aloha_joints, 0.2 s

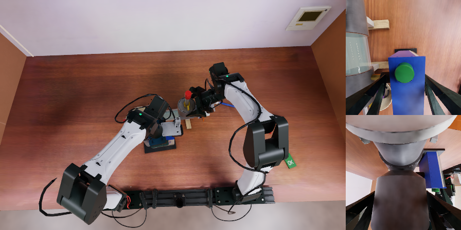R joints 10 112 86 -58 -50 97, 356 -50 144, -8 76 -64, -99 -11 -1, 74. L joints -33 91 65 -54 12 51, 244 56 112, 4 -26 -97, -99 -10 -1, 65. Camera 37 15 903, 35 0 -94, -4 -100 -1
[-0.568, 1.589, 1.127, -0.948, 0.203, 0.894, 0.72, 0.182, 1.961, 1.506, -1.010, -0.867, 1.693, 0.81]

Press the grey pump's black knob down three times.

[-0.562, 1.554, 1.145, -0.981, 0.182, 0.895, 0.72, 0.186, 2.003, 1.487, -1.008, -0.796, 1.701, 0.70]
